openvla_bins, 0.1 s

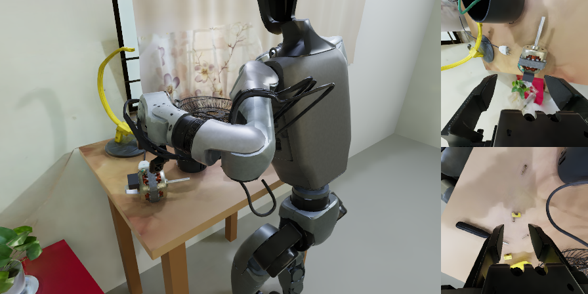R 79 -50 909, -4 98 19, -97 -8 23, 40. L -156 15 651, -25 48 84, 32 86 -39, 80. Camera 461, 0 -88 -47

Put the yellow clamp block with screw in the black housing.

130 130 130 127 128 128 125 128 128 128 128 128 128 255
